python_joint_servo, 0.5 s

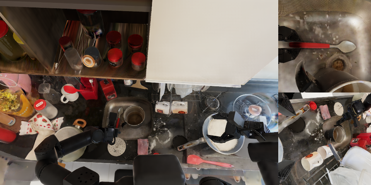R joints 30 -61 -50 -137 -28 50 78, 329 -307 274, 24 59 -77, 93 -38 0, 103. L joints -43 60 -81 -108 103 25 49, 367 226 -80, 32 -4 -95, -11 -99 0, 14. Camera 74 54 1197, 43 1 -90, 5 -100 1
right.servo_j([0.526, -1.066, -0.873, -2.396, -0.485, 0.874, 1.359])
right.gripper.move(0.103)
left.servo_j([-0.758, 1.048, -1.420, -1.888, 1.799, 0.429, 0.850])
left.gripper.move(0.014)

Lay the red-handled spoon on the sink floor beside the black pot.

left.servo_j([-0.754, 1.047, -1.423, -1.885, 1.795, 0.426, 0.846])
left.gripper.move(0.028)
